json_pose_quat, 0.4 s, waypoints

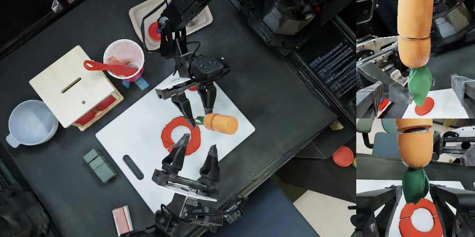R -86 -78 128, -86 29 -42, 19 94 27, 36. L -128 -38 161, 49 -87 8, -73 -46 -50, 62. Camera -110 11 693, 10 -9 -99, -63 -78 0
{"right": {"position": [-0.086, -0.078, 0.128], "rotation": [0.514, -0.009, -0.841, -0.168], "gripper": 0.036}, "left": {"position": [-0.128, -0.038, 0.161], "rotation": [0.191, 0.479, -0.483, 0.708], "gripper": 0.062}}

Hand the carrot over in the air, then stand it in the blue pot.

{"right": {"position": [-0.083, -0.075, 0.133], "rotation": [0.516, -0.009, -0.838, -0.176], "gripper": 0.000}, "left": {"position": [-0.130, -0.038, 0.167], "rotation": [0.197, 0.479, -0.479, 0.709]}}
